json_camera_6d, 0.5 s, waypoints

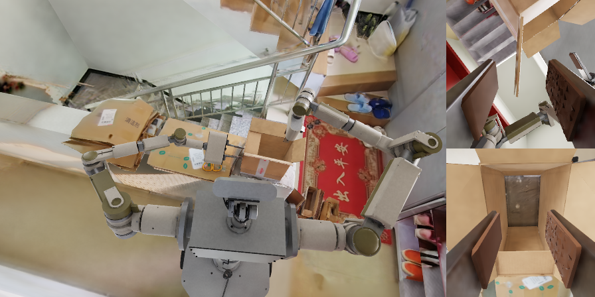R 305 -56 1174, -3 48 87, -24 85 -48, 37. L 84 20 1200, 97 18 15, 20 -98 -9, 40. Camera 1360, 2 -48 -88
{"right": {"position": [0.305, -0.056, 1.174], "rotation": [0.971, 0.220, -0.090, -0.236, 0.847, -0.476], "gripper": 0.037}, "left": {"position": [0.084, 0.020, 1.200], "rotation": [-0.133, -0.121, 0.984, 0.196, -0.976, -0.094], "gripper": 0.040}}

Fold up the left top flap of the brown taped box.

{"right": {"position": [0.305, -0.056, 1.174], "rotation": [0.971, 0.220, -0.090, -0.237, 0.847, -0.476], "gripper": 0.037}, "left": {"position": [0.108, 0.025, 1.203], "rotation": [-0.134, -0.122, 0.983, 0.195, -0.976, -0.094], "gripper": 0.040}}
